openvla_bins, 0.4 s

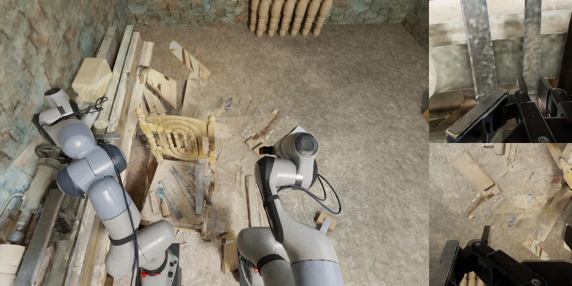R 258 37 1007, -1 10 100, -100 1 -1, 88. L -688 -4 1273, 3 64 77, -4 77 -64, 21. Camera 1357, 0 -56 -83

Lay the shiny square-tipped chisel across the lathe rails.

128 128 128 128 128 128 255 128 128 128 127 128 128 0
